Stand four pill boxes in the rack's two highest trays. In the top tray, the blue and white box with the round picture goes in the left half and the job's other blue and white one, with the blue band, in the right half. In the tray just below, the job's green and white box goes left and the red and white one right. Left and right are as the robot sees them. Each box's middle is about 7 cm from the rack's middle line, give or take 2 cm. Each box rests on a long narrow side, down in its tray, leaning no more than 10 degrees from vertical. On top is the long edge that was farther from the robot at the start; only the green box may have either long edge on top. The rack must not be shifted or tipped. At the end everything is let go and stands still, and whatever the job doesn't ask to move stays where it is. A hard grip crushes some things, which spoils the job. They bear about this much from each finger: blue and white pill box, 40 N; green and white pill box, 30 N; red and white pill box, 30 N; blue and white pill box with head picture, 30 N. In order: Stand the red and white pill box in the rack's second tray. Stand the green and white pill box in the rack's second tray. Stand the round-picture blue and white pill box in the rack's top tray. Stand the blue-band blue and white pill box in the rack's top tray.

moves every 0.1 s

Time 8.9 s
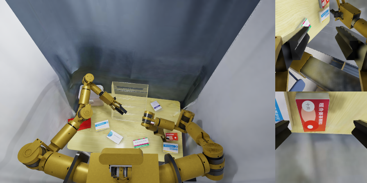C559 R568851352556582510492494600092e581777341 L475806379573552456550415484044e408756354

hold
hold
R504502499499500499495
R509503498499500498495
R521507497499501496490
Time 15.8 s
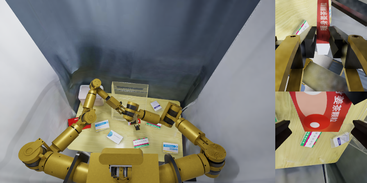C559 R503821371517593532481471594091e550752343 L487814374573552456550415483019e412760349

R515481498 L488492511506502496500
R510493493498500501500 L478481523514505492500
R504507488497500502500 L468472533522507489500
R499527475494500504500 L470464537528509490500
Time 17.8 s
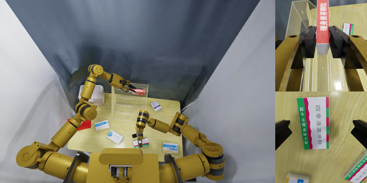C559 R504851338498600501483498599091e569778336 L495784420573569500490511401019e413738356

hold
R506503500500499500495 L499502501
R511507500500499499495 L499505501
R524516500500499496495 L498509502
R533523499500498495500 L497512503
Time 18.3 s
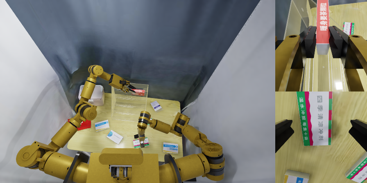C559 R510855338501600501481499598086e572780335 L495787421572569500490511401019e413739356

R533526499499498496500 L497517503499499500500
R529527500499499496500 L497520502
R520526500 L499523500
R512524500 L500524500
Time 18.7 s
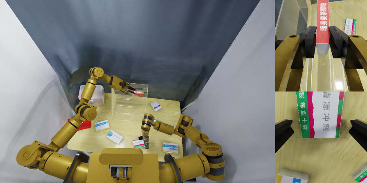C559 R519865337505600501480500598086e580784334 L494795422572569501491511401019e412742356

R507517500500500499495 L500521499
R505512500500500499495 L499516499
R502506499500500500490 L499510499
R501501499500500500490 L500507499
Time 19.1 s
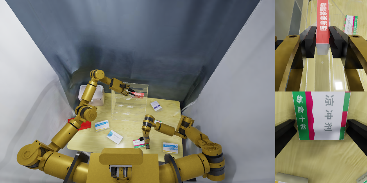C559 R520870337505600500480501598076e581785333 L494801421572569500491510401019e411745356

R501500500500500500490 L500504500500500499514
R500500500500500500490 L500502500500500499508
R500500501500500500490 L500501500500500500505
R500500500500500500490
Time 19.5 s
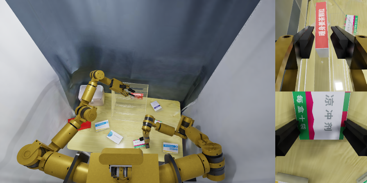C559 R520869337505600501480501598065e582785333 L494802421573569500491510401028e411746356

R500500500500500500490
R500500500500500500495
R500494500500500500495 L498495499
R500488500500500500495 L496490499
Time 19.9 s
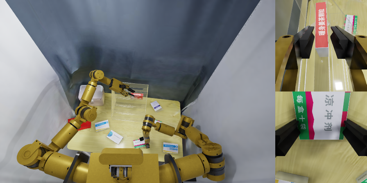C559 R521868337506600501479501598065e581785333 L493801421573569500491510401028e411745356

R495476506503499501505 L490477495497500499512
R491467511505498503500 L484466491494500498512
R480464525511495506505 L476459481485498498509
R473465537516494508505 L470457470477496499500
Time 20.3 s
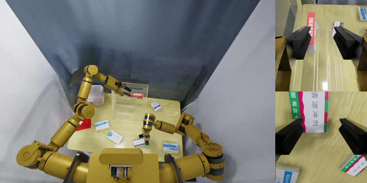C559 R516856345500599512475488596057e580781337 L485787413574567489493492401039e408741358

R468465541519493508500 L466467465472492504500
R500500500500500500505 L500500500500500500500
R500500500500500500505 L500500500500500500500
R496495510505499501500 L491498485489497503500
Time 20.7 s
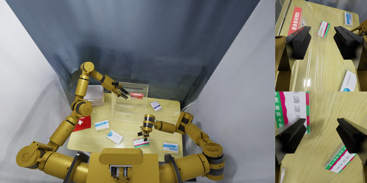C559 R513852350497598520473480594051e579779339 L481784407572567482497477403039e406738360

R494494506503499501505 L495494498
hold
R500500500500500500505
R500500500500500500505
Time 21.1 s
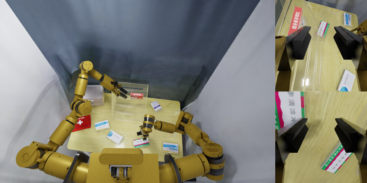C559 R511850352496597523472477593045e579779339 L479782407572567481498475403039e405737360

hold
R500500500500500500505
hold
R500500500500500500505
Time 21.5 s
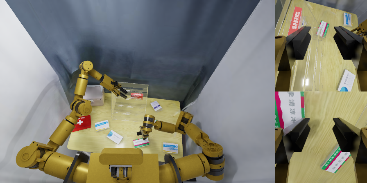C559 R511850352496597523472477593038e579779339 L479782407572567481498475403039e405737360

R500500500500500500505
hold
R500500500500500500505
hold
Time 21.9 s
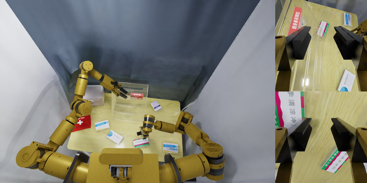C559 R511850352496597523472477593031e579779339 L479782407572567481498475403039e405737360

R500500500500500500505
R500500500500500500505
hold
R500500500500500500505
